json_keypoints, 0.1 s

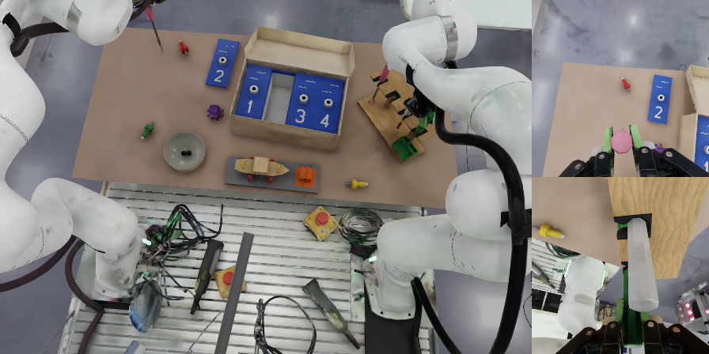R 330 -424 212, -42 -25 -87, 54 -84 -2, 19. L 490 312 396, 54 12 -84, 20 -98 -1, 19. Camera -248 -25 1162, 37 1 -93, 8 -100 1
{"right": {"points": [380.6, -394.0, 317.0, 319.5, -407.7, 212.9, 340.6, -440.4, 212.1]}, "left": {"points": [426.0, 298.0, 496.5, 494.1, 293.2, 396.0, 486.3, 331.2, 396.4]}}

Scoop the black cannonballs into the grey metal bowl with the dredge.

{"right": {"points": [383.6, -398.4, 317.1, 327.6, -420.1, 212.7, 338.7, -437.1, 212.3]}, "left": {"points": [425.9, 298.1, 496.5, 492.2, 302.2, 396.1, 488.2, 322.2, 396.3]}}
